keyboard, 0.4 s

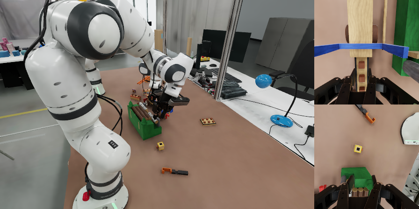R 7 515 694, -37 93 -4, -75 -32 -57, 50. L -10 654 1039, -2 100 -2, -87 -3 -49, 32. Camera 716, 0 53 85, 100 0 0

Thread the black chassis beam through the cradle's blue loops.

R> x1 L> x32
